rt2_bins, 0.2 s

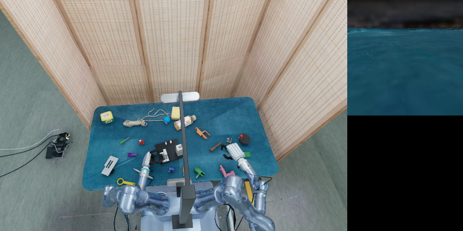R 306 -304 166, 10 74 -67, 87 26 42, 28, tips -31 99 111, -51 120 134, -52 87 95, -55 85 65, -70 83 53. L 346 114 62, 26 -97 0, 97 26 1, 57, tips 26 92 127, 45 135 141, 38 76 82, 48 74 63, 62 70 51. Camera -181 36 1406, 54 -2 -84, -6 -100 -1

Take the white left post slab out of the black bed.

0 131 113 135 132 120 112 163 128 128 128 128 128 128 128 128 128 128 128 128 128 128 128 128 128 128 128 128 128 103 128 128 128 128 128 128 128 128 128 128 128 128 128 128 128
